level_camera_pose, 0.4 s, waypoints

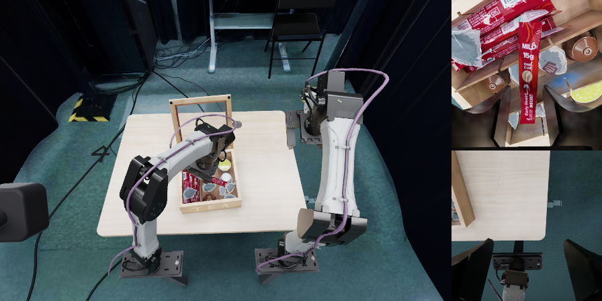R 234 587 416, 0 90 43, 100 -1 2, 86. L -82 788 415, -33 94 10, 34 2 94, 39. Camera 884, -1 83 56, 100 1 0
R559647354500590543600499502086 L480697354467594510534502594039

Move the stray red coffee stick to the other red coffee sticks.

R559647354500590543600499501087 L479699354468594511534501594038
